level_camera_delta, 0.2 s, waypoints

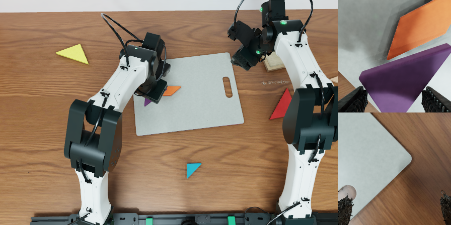R 208 810 499, -33 89 31, 59 -7 81, 70. L -87 836 367, 2 100 5, 89 1 -47, 43. Camera 895, -3 94 34, 100 3 0

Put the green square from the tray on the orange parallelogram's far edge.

R528475521508507505501 L520487493504494497486
